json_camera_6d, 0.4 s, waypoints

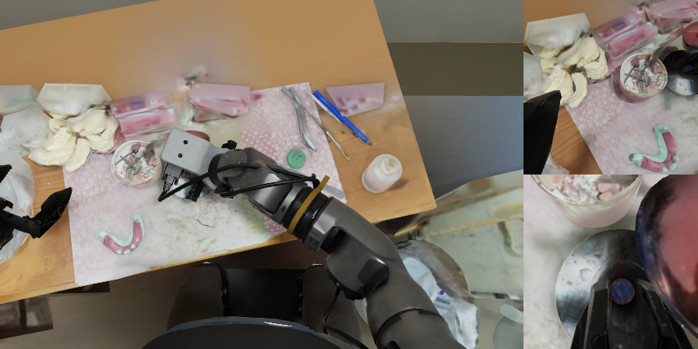R -114 -7 750, -58 -2 82, 35 -91 23, 14. L -279 10 572, 30 -55 78, 94 32 -14, 82. Camera 761, 0 -24 -97
{"right": {"position": [-0.114, -0.007, 0.750], "rotation": [-0.739, -0.417, -0.530, 0.348, -0.909, 0.229], "gripper": 0.014}, "left": {"position": [-0.279, 0.010, 0.572], "rotation": [0.174, -0.774, -0.609, 0.938, 0.319, -0.139], "gripper": 0.082}}

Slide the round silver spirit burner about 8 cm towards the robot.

{"right": {"position": [-0.114, -0.002, 0.740], "rotation": [-0.739, -0.424, -0.523, 0.352, -0.906, 0.236], "gripper": 0.000}, "left": {"position": [-0.279, 0.010, 0.572], "rotation": [0.174, -0.774, -0.609, 0.938, 0.319, -0.138], "gripper": 0.082}}
